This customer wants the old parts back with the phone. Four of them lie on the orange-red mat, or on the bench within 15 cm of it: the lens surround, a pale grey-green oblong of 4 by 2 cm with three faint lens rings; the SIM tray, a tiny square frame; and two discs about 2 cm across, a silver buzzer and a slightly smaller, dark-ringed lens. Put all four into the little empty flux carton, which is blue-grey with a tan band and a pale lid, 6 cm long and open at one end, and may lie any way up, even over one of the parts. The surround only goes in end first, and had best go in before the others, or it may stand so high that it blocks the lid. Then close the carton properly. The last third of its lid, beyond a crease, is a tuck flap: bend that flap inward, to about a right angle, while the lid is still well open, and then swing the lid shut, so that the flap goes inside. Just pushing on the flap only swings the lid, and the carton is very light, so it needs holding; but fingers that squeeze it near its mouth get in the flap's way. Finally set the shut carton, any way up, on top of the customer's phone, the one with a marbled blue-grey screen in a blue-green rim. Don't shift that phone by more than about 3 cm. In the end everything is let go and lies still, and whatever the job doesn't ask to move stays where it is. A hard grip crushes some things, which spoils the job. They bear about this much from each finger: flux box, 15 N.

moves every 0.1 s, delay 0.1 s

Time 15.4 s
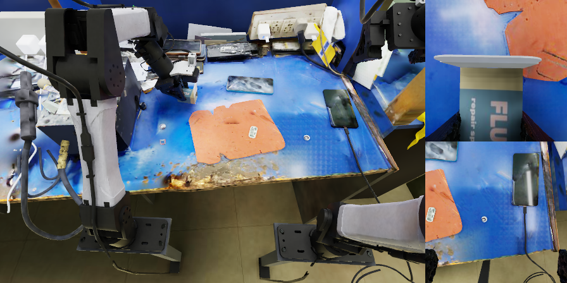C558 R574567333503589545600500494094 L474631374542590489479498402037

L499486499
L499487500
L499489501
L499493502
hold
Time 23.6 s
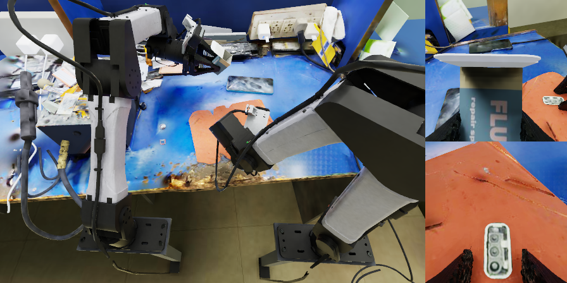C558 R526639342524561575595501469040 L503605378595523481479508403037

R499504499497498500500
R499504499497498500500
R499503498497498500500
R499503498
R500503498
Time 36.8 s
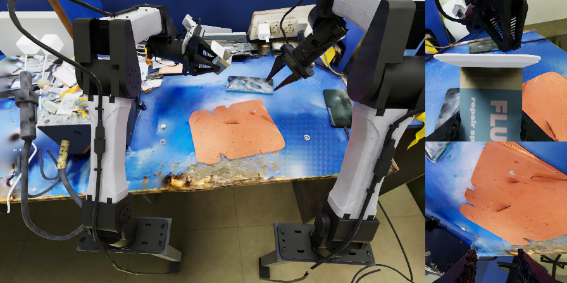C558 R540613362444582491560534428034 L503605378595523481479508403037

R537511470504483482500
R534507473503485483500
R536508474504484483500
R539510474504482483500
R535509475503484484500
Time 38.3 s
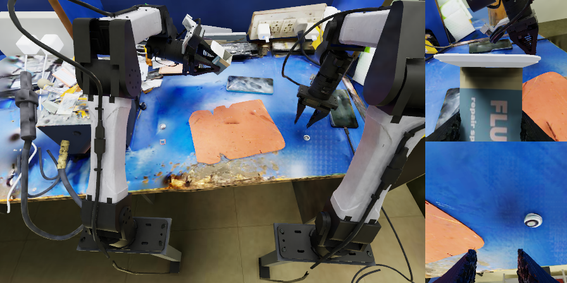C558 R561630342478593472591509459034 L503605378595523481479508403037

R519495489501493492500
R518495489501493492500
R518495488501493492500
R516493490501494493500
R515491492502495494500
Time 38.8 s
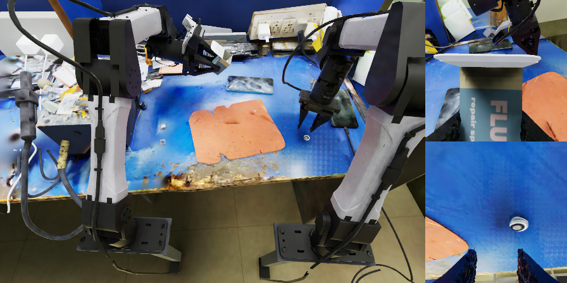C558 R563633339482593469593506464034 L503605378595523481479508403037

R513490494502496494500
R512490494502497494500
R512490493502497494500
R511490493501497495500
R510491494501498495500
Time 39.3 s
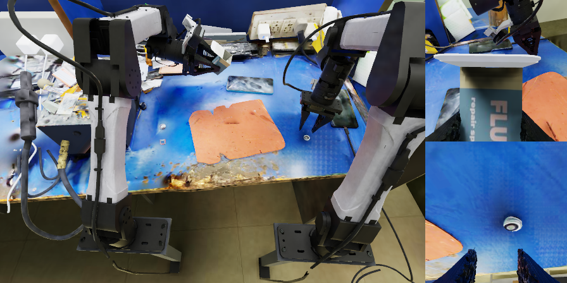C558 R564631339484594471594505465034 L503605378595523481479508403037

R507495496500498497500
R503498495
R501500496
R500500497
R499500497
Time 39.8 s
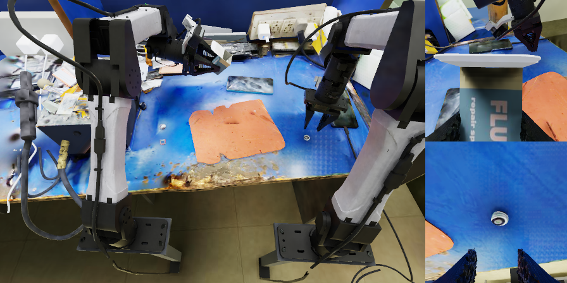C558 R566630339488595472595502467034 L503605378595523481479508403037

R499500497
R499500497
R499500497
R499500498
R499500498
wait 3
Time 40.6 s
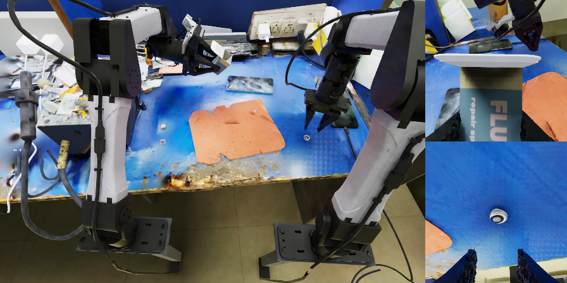C558 R566630338488595471594502467034 L503605378595523481479508403037

hold
R500510500
R500517499499501499500
R500522500
R502523505
R502523509503501499500
R502523510503501499500
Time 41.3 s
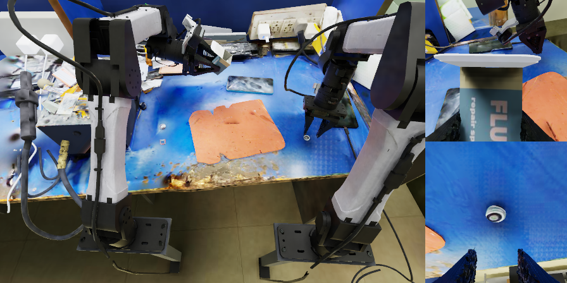C558 R566633335487594468594502467034 L503605378595523481479508403037

R502520510
R502520510
R502521509
R501522508
R501522508
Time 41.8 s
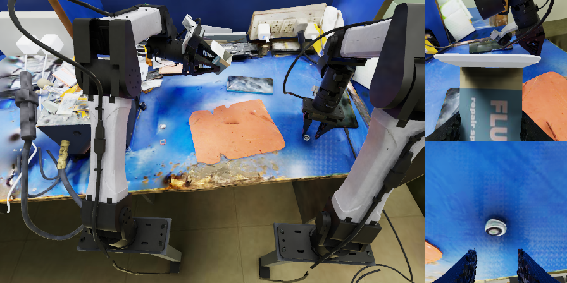C558 R566637335488594469594502467034 L503605378595523481479508403037

R501518508
R501515509
R501513508
R501513507
R501513507
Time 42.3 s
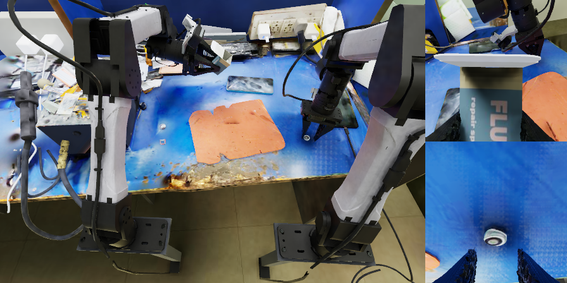C558 R566638336488594469594502467034 L503605378595523481479508403037

R501512507
R501511506
R501506504
R500503503
R500502503
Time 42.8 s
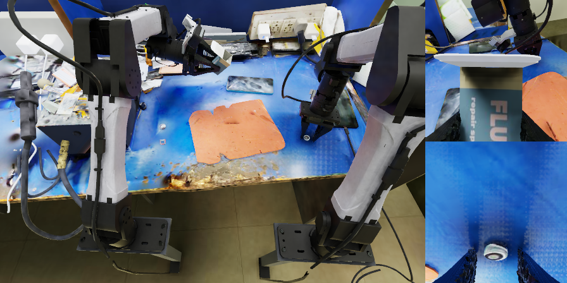C558 R566641336488594470594502467034 L503605378595523481479508403037

R500502503
R500502503
R500502503
R500502503
R500502503
R500502503
R500502503
R500502503
R500503503500501499475
R500503503501501499475
R500503503501501500487
R499503503501501500494
R499503503501500500494
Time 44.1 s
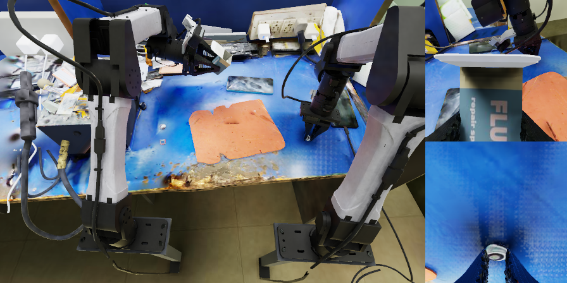C558 R567641336489595469594501467016 L503605378595523481479508403037

R499503503501500500494
R499503503501500500504
R499503503
R499503503
R499503503
R499503503
R500503503
R499503503
R499503503
R499503503
R500503503
R499503503
R499493503
R499483503
R491468509506495502500
R482454515510490505500
R472443519514486507500
R463436521516482509500
R459436520517481510500
R458439519516480510500
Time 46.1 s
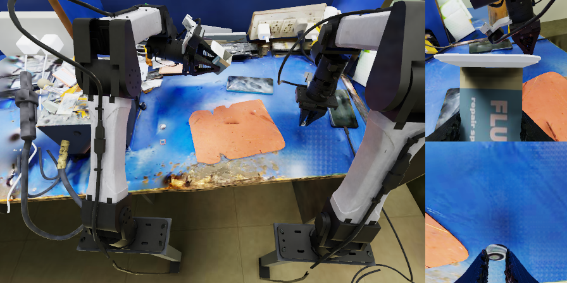C558 R559628346488598483598509481016 L503605378595523481479508403037

R458442517515480510500
R458442518516480510500
R457442518516480511500
R457441517517480511500
R456441518518480511500
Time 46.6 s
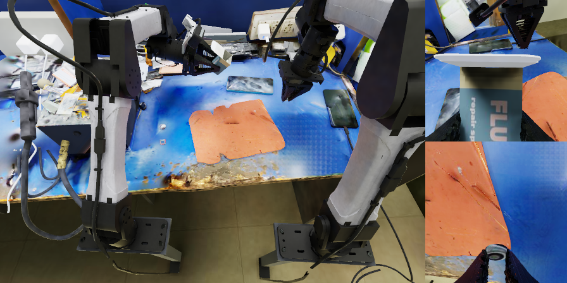C558 R544613356481598498598520505016 L503605378595523481479508403037

R455444517518480511500
R454446518517479511500
R453448519517479511500
R456456518515480510500
R460468515512482508500
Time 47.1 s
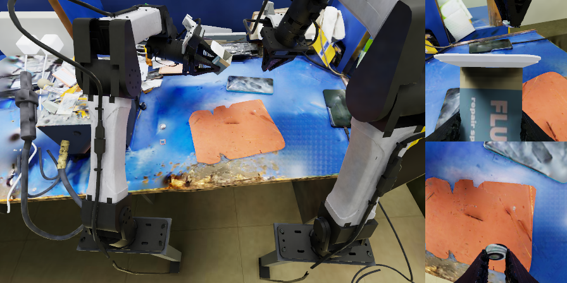C558 R528594367469594516591525532016 L503605378595523481479508403037

R466477510509484507500
R475482505506488505500
R478483504506489505500
R479485505506490505500
R478487505507490505500
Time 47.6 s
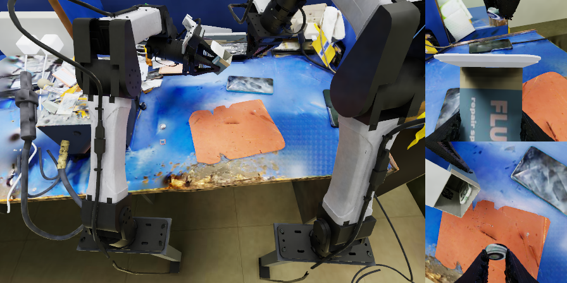C558 R520591371464591519586525544016 L503605378595523481479508403037

R479488504506491505500
R481487504506492505500
R482486507507492505500
R482485508508492505500
R482485508509492505500
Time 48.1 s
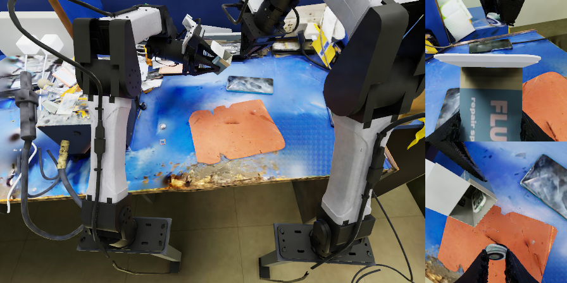C558 R516591372461591517583526549016 L503605378595523481479508403037

R482484508509492505500
R484485509508493505500
R486485508508494505500
R488486507507495505500
R489485505507495504500
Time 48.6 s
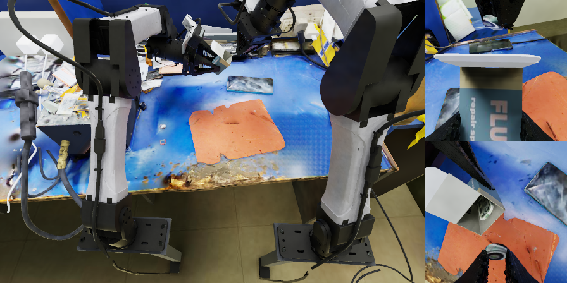C558 R514591372460590518582526551016 L503605378595523481479508403037

R489486505507496504500
R490486505507496504500
R491487504506496504500
R494488503505497503500
R497489502504498502500
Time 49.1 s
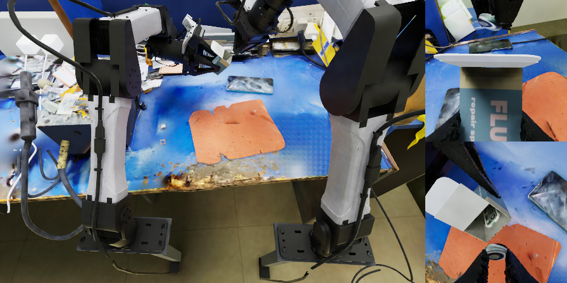C558 R512590373457588520579527555016 L503605378595523481479508403037

R499491501
R500494499
R501496499
R501496499
R501496499
R501496499
R501496499
R501497499
R501497499
R501497499
R501498499
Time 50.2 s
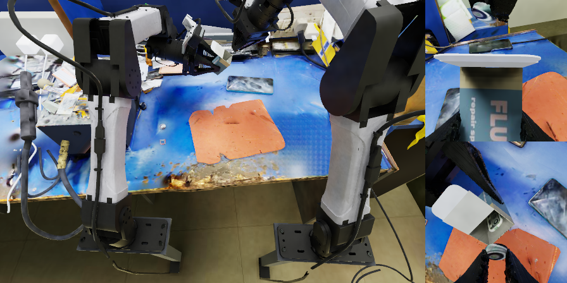C558 R512588374455587521578526556016 L503605378595523481479508403037

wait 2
R500502500
R500502500
R500502500
R500502500
R500502500
R500502500
R500502500
R496507501
R493511501
R491514502500500501500
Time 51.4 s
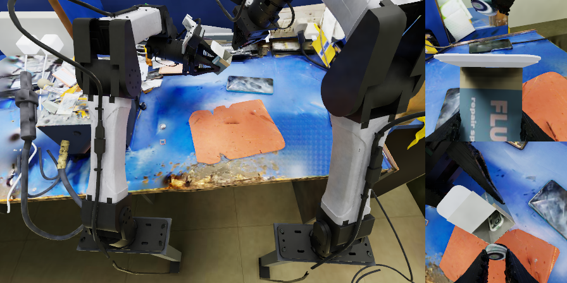C558 R511588374455587522578526557016 L503605378595523481479508403037

R493512502
R495508503
R495505504
R494507502501501502500
R494508502
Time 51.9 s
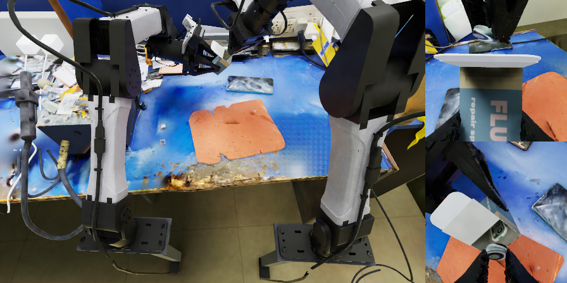C558 R509592375455586521577526558016 L503605378595523481479508403037

R494507502
R495503502
R496502501
R497502500
hold
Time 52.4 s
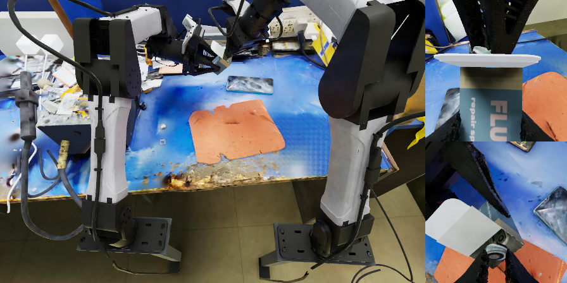C558 R507594375454586522577526559016 L503605378595523481479508403037

R499501499
R499501498
R499501498
hold
hold
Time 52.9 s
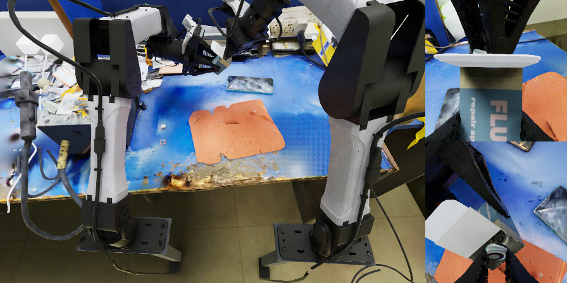C558 R507594375454586522577526558016 L503605378595523481479508403037

hold
hold
hold
hold
hold
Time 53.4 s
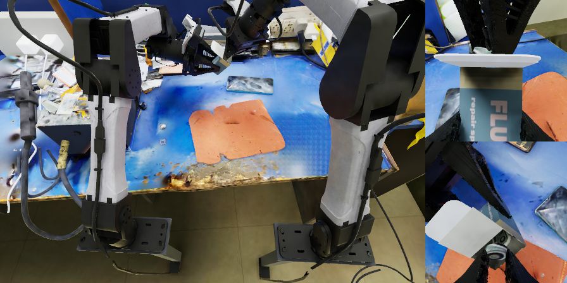C558 R507594375454586522577527557016 L503605378595523481479508403037

R500501500500500500514
R501500500500500500508
hold
hold
hold
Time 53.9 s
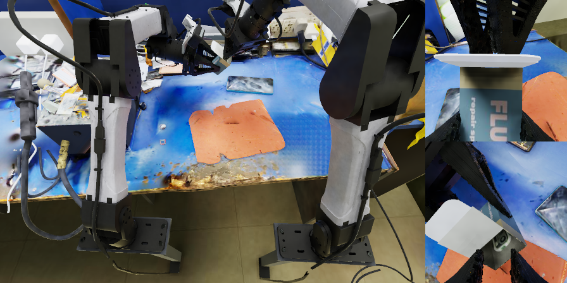C558 R507594375454586522577527557024 L503605378595523481479508403037

hold
hold
R512483496
R523468492
R521471476502498499514
R519481462503495498514
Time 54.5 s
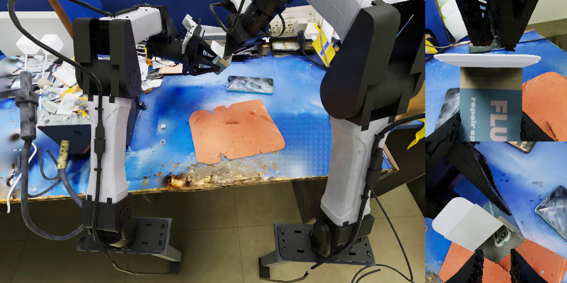C558 R510588375453585525578527557030 L503605378595523481479508403037

R512497454501493497508
R496510465503492497500
R481521477504491497500
R472528480505491497500
R469528486506492496500
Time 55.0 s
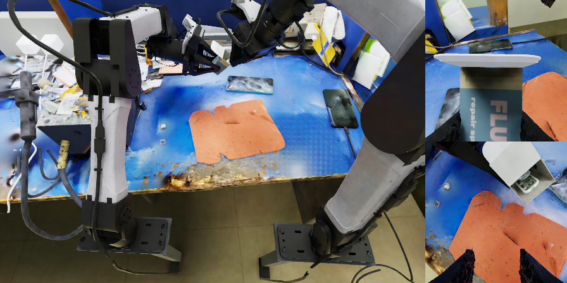C558 R508590356452585520572526564037 L503605378595523481479508403037

R471524491508494496500
R471521496509495496500
R470523497509497497500
R470525498508497496500
R469525499508498496500
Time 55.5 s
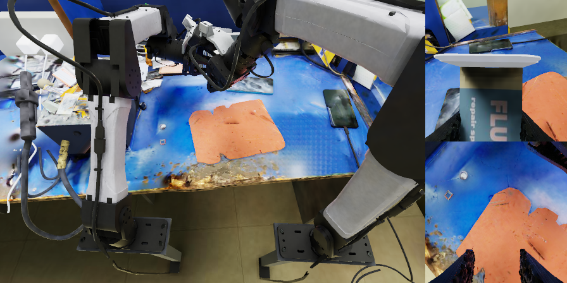C558 R495600347452586519565520574037 L503605378595523481479508403037

R468524502508498497500
R468528503508498497500
R468532504507498496500
R467537505506498495500
R465542507505498494500
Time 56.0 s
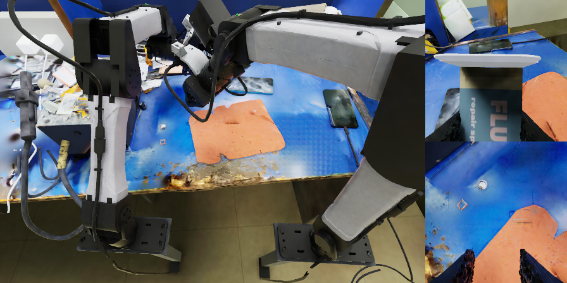C558 R480605343450584522558513581037 L503605378595523481479508403037

R467545507504499494500
R467546510504499494500
R467544512505498494500
R468540514506498494500
R475529515506500496500
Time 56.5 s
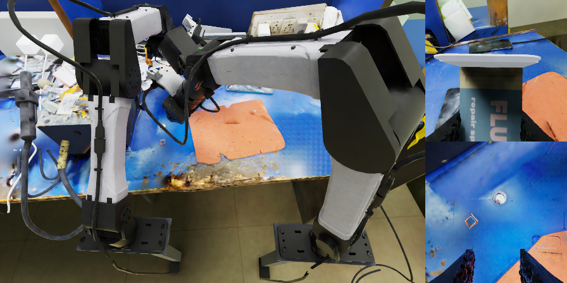C558 R467620341453586520552508585037 L503605378595523481479508403037

R478521519506500497500
R481518521506500498500
R482520522505500497500
R485524518504499496500
R490521514504499496500
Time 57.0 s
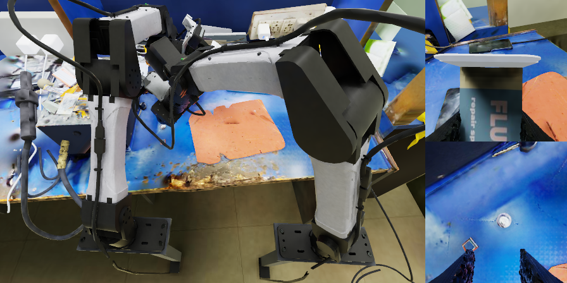C558 R460623345452585523551506586037 L503605378595523481479508403037

R494517511504500496500
R497514510504500496500
R497514510503500496500
R498515509503500496500
R498514510503500496500
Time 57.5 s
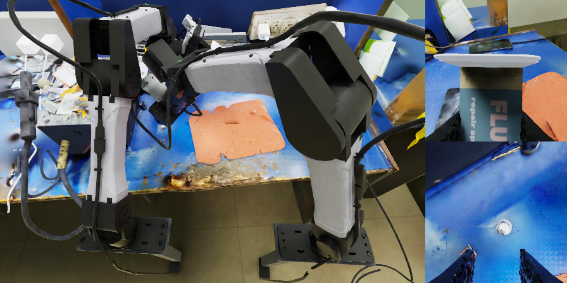C558 R459624346452585523550505586037 L503605378595523481479508403037

R499514507502500496500
R500509505502500497500
R499503503
R499499501
R499498501
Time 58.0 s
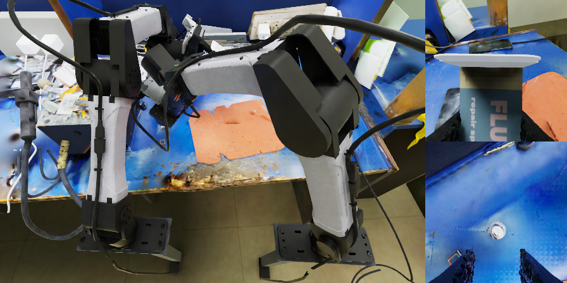C558 R459628347455586525550501586037 L503605378595523481479508403037

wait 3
R496510502
R493518504499499500500
R491524505
R492524504499498499500
R493518503
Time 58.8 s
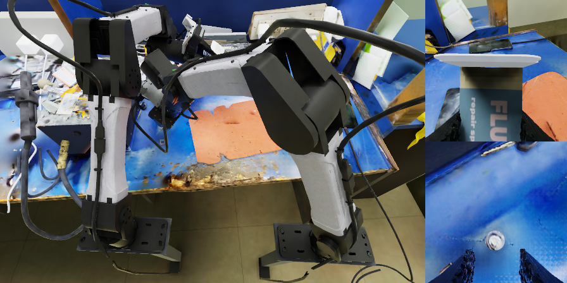C558 R457634349456587524550501587037 L503605378595523481479508403037

R492511503
R493508502
R494506501
R496507501
R498508500
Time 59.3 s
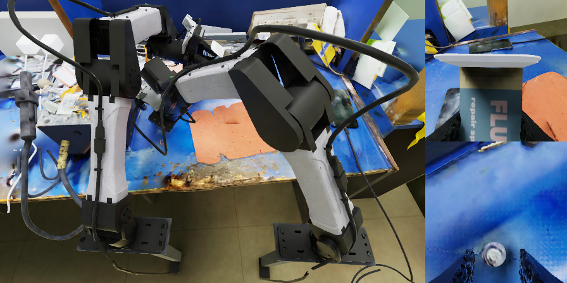C558 R455638350456586525549500587037 L503605378595523481479508403037

R498510499
R499511498
R500510498
R501508497
R502507496
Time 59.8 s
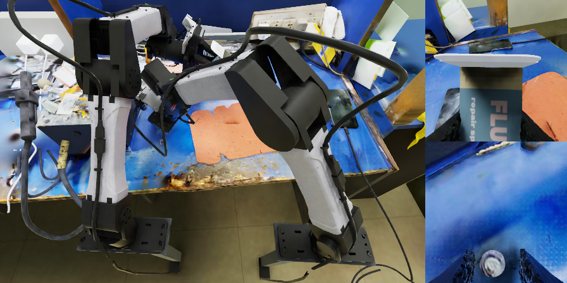C558 R454639351455585526549500587037 L503605378595523481479508403037

R502507496
R503507496
R503507496
R503507496
R503507495
R503507495
R502505496
R500502498
